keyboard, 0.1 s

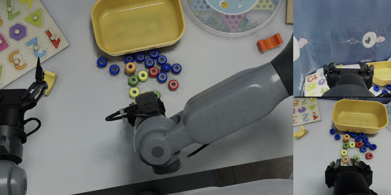R -17 1044 178, -15 90 40, 94 0 34, 38. L -285 868 243, -4 28 96, 100 1 3, 89. Camera 1080, 0 98 18, 100 0 0

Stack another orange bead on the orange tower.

R> f4 w1
